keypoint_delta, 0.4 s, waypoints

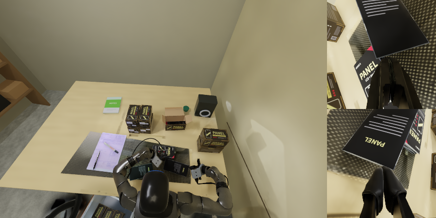R 203 967 277, -66 69 30, -21 -56 80, 0. L 19 966 330, 73 68 -4, -56 57 -60, 0. Camera 1042, 1 77 64, 100 -2 0

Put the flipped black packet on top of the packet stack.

R486493492498489525492481515 L492494492514487512515480500
